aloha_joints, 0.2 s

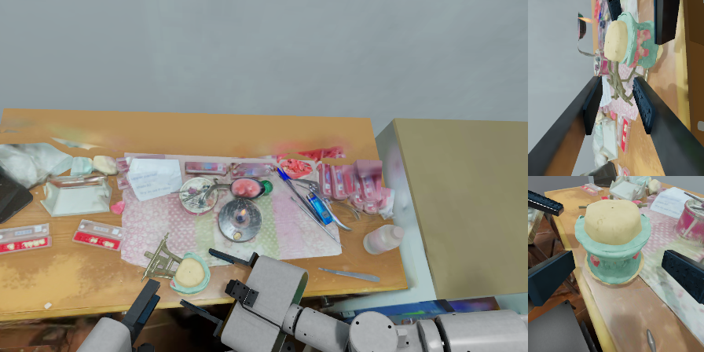R joints -30 81 -16 -82 -10 28 84, 462 0 31, 52 71 -48, 81 -59 0, 94. L joints -91 -75 163 -110 45 50 24, 444 88 78, 75 -51 -43, -44 10 -89, 31. Camera 382 29 733, 35 -23 -91, -18 -97 18
[-1.581, -1.309, 2.848, -1.925, 0.778, 0.872, 0.416, 0.33, -0.526, 1.419, -0.277, -1.432, -0.169, 0.480, 1.462, 1.00]

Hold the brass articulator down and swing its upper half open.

[-1.573, -1.307, 2.840, -1.922, 0.789, 0.865, 0.408, 0.34, -0.542, 1.467, -0.265, -1.347, -0.177, 0.443, 1.464, 1.00]
